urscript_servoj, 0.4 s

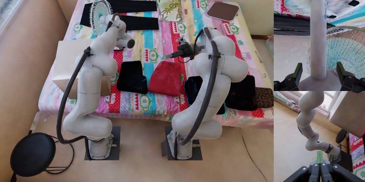R joints -10 25 -9 -108 66 56 -78, 471 -182 346, -38 92 9, 44 26 -86, 0. L joints -9 49 -2 -76 102 144 63, 885 220 196, 82 43 -38, -47 88 0, 78. Camera -195 35 1133, 45 -1 -89, 0 -100 1
servoj([-0.1762, 0.4419, -0.1523, -1.8814, 1.1537, 0.9709, -1.3611]) # right
rq_move(255) # right
servoj([-0.1490, 0.8500, -0.0400, -1.3278, 1.7785, 2.5084, 1.1032]) # left
rq_move(37) # left

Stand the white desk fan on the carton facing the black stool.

rq_move(254) # right
servoj([-0.1172, 0.9366, -0.0582, -1.1925, 1.6991, 2.5309, 1.2131]) # left
rq_move(39) # left
